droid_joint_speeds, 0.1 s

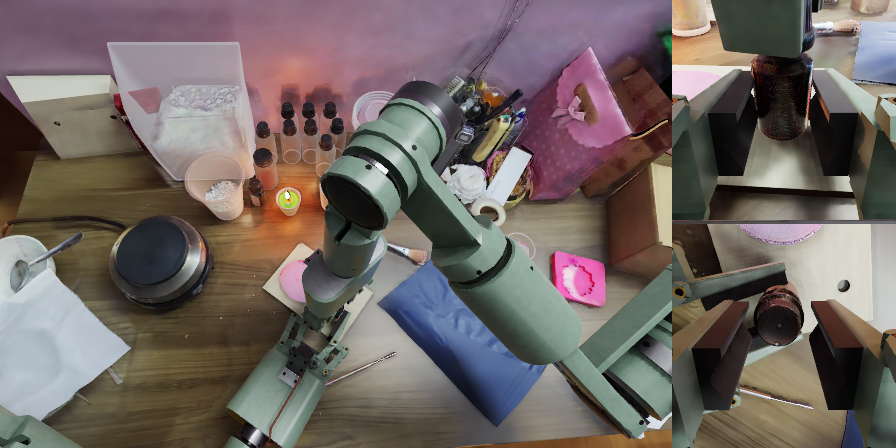R joints 150 -102 -113 -68 25 118 11, 391 -36 72, 0 -1 -100, 65 -76 0, 30. L joints 37 92 39 -87 34 87 -130, 385 -32 28, 79 -55 -26, -57 -82 0, 24. Camera 268 0 626, 42 -7 -91, -5 -100 5

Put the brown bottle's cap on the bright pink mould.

[0.01, 0.00, 0.00, 0.00, 0.01, 0.00, 0.00, 0.82, 0.00, 0.00, 0.00, 0.00, 0.00, 0.00, 0.00, 0.80]
